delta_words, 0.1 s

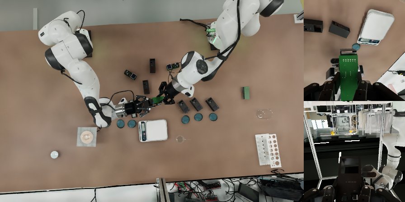R 7 1258 125, 94 -29 20, -22 -1 98, 41. L 50 1200 142, -51 79 -33, 36 -15 -92, 34. Camera 1525, 0 99 11, 100 0 0

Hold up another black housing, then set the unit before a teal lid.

R right 0 close 40 L left 4 down 5 near 1 tipaway 0 close 34
